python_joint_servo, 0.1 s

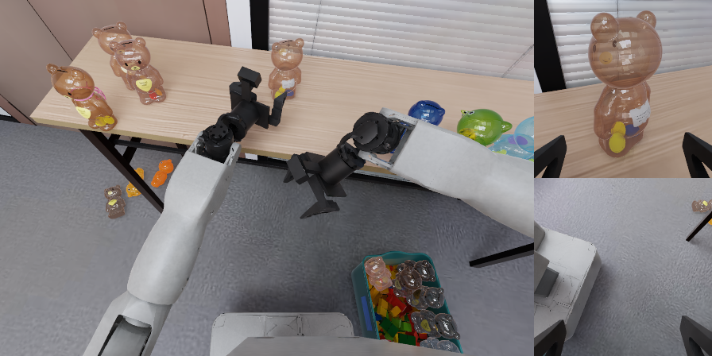R joints -47 -50 68 116 -18 -30 62, 399 -10 792, -22 61 -76, 94 34 0, 89. L joints 9 16 -19 -104 18 22 8, 668 52 845, 86 -50 -10, -50 -86 1, 89. Torso joints -453. Base. Camera 159 58 1321, 48 0 -88, 0 -100 0
right.servo_j([-0.822, -0.875, 1.184, 2.028, -0.320, -0.526, 1.074])
right.gripper.move(0.089)
left.servo_j([0.157, 0.277, -0.334, -1.808, 0.312, 0.384, 0.135])
left.gripper.move(0.089)
torso.move(-0.453)
base.move(0.000, 0.000, 0.000)

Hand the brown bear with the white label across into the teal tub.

right.gripper.move(0.090)
left.servo_j([0.223, 0.241, -0.357, -1.725, 0.300, 0.364, 0.135])
left.gripper.move(0.090)
